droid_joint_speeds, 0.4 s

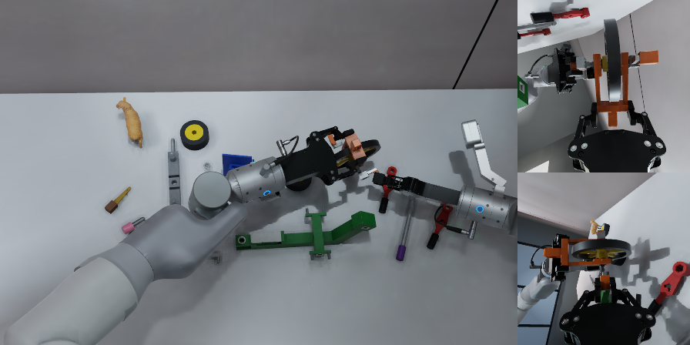R joints 45 30 -44 -40 77 47 55, 571 -134 86, 35 92 -15, 30 -26 -92, 13. L joints -66 23 88 -57 120 17 25, 595 -70 154, 41 -90 -14, 91 38 19, 44. Camera 110 81 1052, 44 0 -90, 1 -100 0

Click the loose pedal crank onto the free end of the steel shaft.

[0.01, -0.01, -0.01, 0.02, -0.01, 0.00, 0.01, 1.00, 0.00, 0.00, 0.00, -0.01, 0.00, 0.00, 0.01, 1.00]
